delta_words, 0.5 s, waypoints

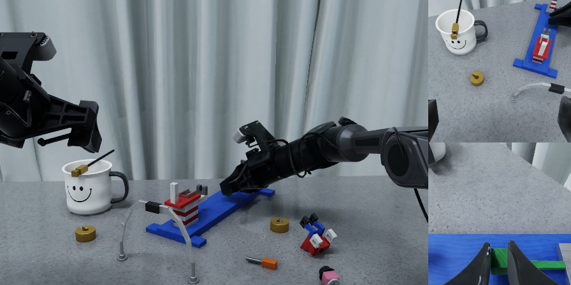R 28 318 847, -73 50 47, 54 -1 84, 13. L -202 150 561, 17 61 77, 98 0 -21, 100. Camera 369, 0 27 96, 100 0 0

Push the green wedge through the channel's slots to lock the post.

R right 5 down 10 away 3 tipnear 1 close 13 L right 0 tipaway 0 open 1
